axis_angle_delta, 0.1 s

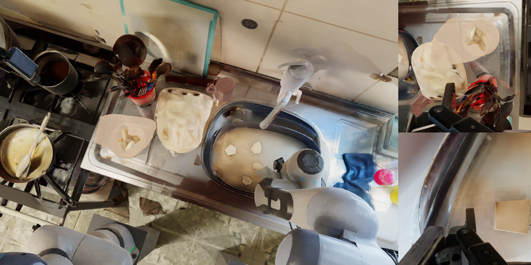R 380 -250 140, -5 -4 -100, 71 70 -6, 52. L 332 434 694, -10 -23 -97, 0 97 -24, 88. Camera 186 -1 1368, 22 7 -97, 30 -95 0

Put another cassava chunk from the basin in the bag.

right position: 0.8 0.1 -1.0; rotation: 0.10 -0.16 -0.98 0.4; gripper: 1.2
left position: 0.0 0.0 0.0
